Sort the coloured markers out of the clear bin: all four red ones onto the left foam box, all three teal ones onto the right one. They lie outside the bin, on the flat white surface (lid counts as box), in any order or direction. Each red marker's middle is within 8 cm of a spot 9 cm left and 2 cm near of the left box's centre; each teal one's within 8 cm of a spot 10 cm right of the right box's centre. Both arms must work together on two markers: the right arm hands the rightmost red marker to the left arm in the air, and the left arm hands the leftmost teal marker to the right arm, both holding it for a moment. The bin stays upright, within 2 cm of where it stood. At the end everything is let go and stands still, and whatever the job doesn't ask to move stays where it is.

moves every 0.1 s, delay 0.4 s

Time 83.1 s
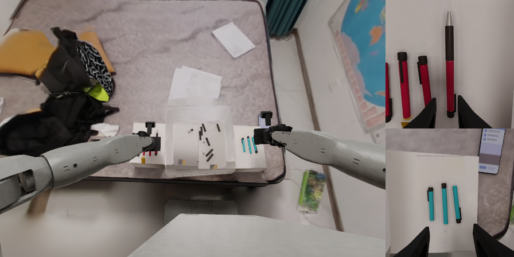C569 R576709322500595532600499504046e648601246 L450733316502598522600498500023e387610249 E500568

L489483489501501500500
L498491494
L501496497
L502498498
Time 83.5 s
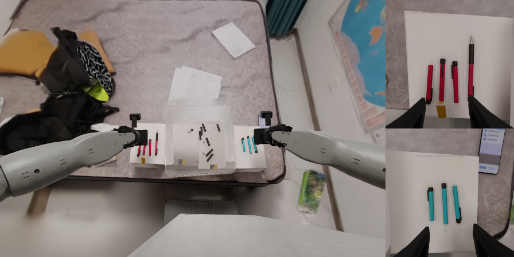C569 R576709322500595532600499504046e648601246 L438712319501595531600499502045e374598241 E500568

L502499498
L503499498
L503499498
L502499499
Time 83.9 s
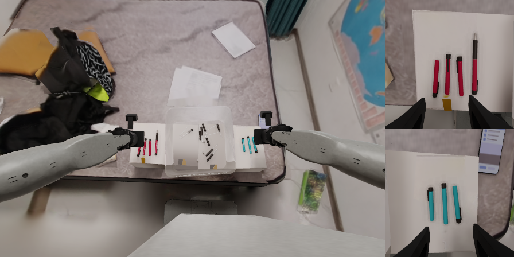C569 R576709322500595532600499504046e648601246 L436709317501595531600499501045e371595239 E500568

L501499499
L501499499
hold
hold
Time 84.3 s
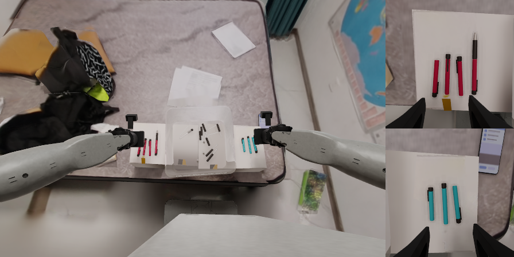C569 R576709322500595532600499504046e648601246 L436709317501595531600499501045e371595239 E500568

hold
hold
hold
hold
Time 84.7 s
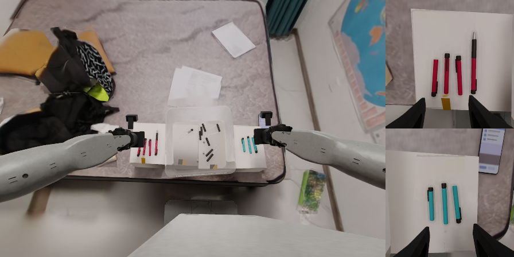C569 R576709322500595532600499504046e648601246 L437709316501595531600499501045e371595239 E500568

hold
hold
hold
hold
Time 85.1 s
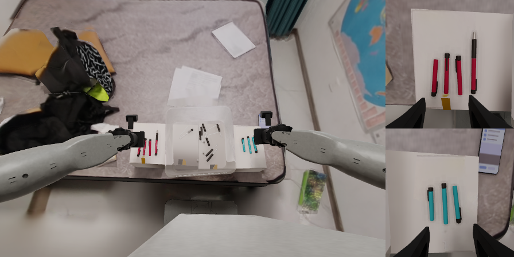C569 R576709322500595532600499504046e648601246 L437709316501595531600499501045e371595239 E500568

hold
hold
hold
hold
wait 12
done
